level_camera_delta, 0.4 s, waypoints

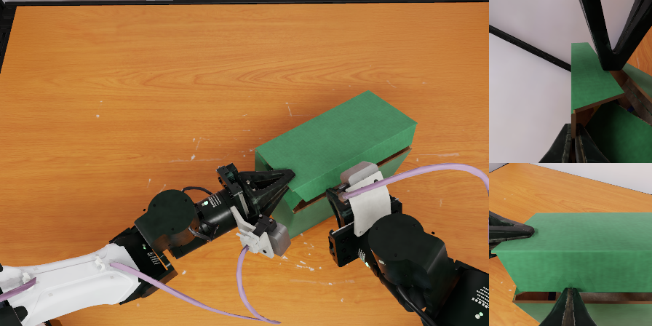R 115 647 225, -42 47 78, 89 2 46, 0. L 49 641 252, 87 0 49, 22 89 -40, 2. Camera 850, -2 92 40, 100 2 0

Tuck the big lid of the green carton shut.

R500511503501499498500 L500504497504502503498
